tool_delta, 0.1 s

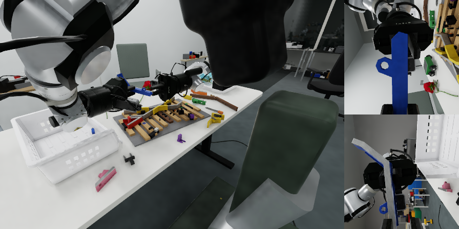R -80 241 657, -75 0 -66, -3 100 4, 20. L -164 219 604, 56 5 82, -13 99 3, 15. Camera 447, 0 48 88, 100 0 0

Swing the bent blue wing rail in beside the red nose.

R500501501500501501501 L502505503501500497485
